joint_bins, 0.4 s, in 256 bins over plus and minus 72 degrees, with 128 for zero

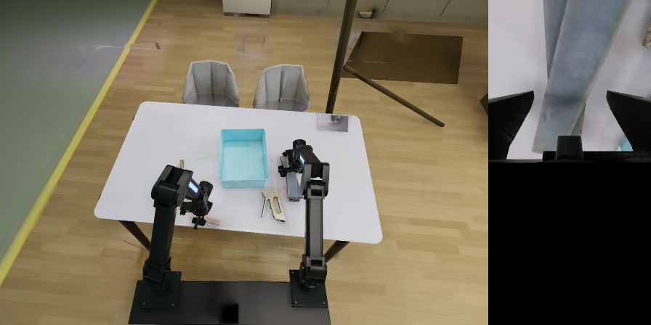R joints -3 155 121 -44 -1 -16, 526 -282 57, 13 4 -99, -21 98 1, 79. L joints -17 131 59 -15 -1 -91, 303 155 37, -2 1 -100, -96 28 2, 43. Camera -152 -27 1216, 54 -1 -84, -1 -100 0

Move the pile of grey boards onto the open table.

129 133 128 133 128 129 239 128 132 129 132 128 128 127
